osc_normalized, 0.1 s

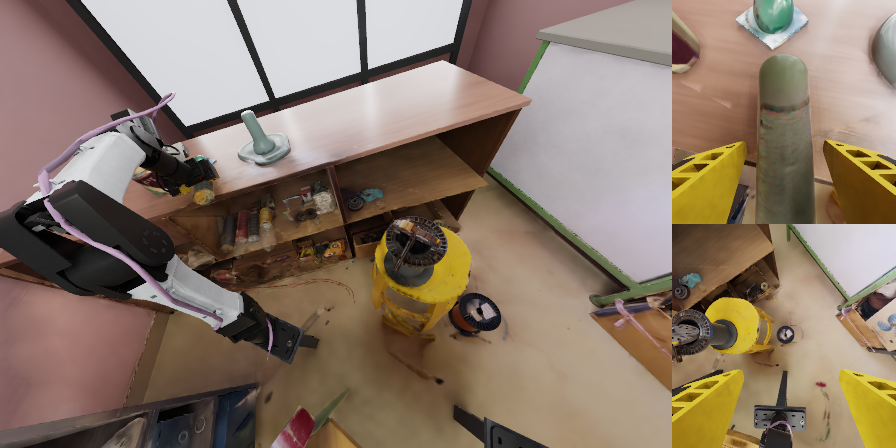R 277 -352 410, 46 2 -89, 2 -100 -1, 94. L 286 631 339, 36 42 -83, 75 -66 -1, 76. Camera 55 5 661, 48 36 -80, 37 -91 -18

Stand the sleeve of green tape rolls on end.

[0.000, 0.000, 0.000, 0.000, 0.000, 0.000, -1.00, 0.059, 0.058, 0.001, -0.021, 0.017, -0.008, -0.48]
